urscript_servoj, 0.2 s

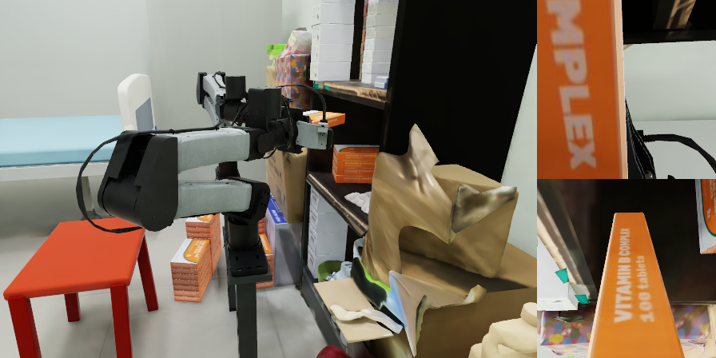R joints 46 17 11 5 4 90, 186 -50 756, 73 68 -2, -2 -1 -100, 20. L joints -79 31 13 18 -34 -90, 143 -5 770, 71 -70 0, 0 1 100, 78. Camera -61 -855 913, 17 93 -33, 98 -18 0
servoj([0.8094, 0.2980, 0.1851, 0.0917, 0.0633, 1.5794]) # right
rq_move(204) # right
servoj([-1.3746, 0.5403, 0.2282, 0.3161, -0.5893, -1.5727]) # left
rq_move(53) # left

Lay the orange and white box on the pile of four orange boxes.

servoj([0.8190, 0.3193, 0.1914, 0.1211, 0.0793, 1.5791]) # right
rq_move(255) # right
servoj([-1.5168, 0.3486, 0.2594, -0.0501, -0.7255, -1.6520]) # left
